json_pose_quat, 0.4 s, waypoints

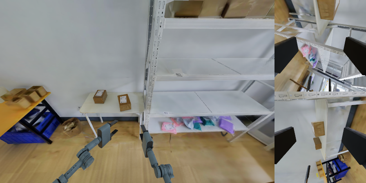R 594 -51 142, 94 22 -27, -29 5 -96, 88. L 632 176 147, 80 -47 -36, 38 -6 92, 88. Base. Camera 168 -1 883, 80 -1 -61, 0 -100 1
{"right": {"position": [0.594, -0.051, 0.142], "rotation": [0.495, -0.596, 0.528, -0.348], "gripper": 0.088}, "left": {"position": [0.632, 0.176, 0.147], "rotation": [0.509, 0.686, 0.458, 0.247], "gripper": 0.088}, "base": [0.000, 0.000, 0.000]}

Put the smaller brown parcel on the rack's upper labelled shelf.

{"right": {"position": [0.595, -0.050, 0.141], "rotation": [0.494, -0.596, 0.527, -0.350]}, "left": {"position": [0.632, 0.175, 0.147], "rotation": [0.508, 0.686, 0.458, 0.248]}, "base": [0.016, 0.011, 0.006]}
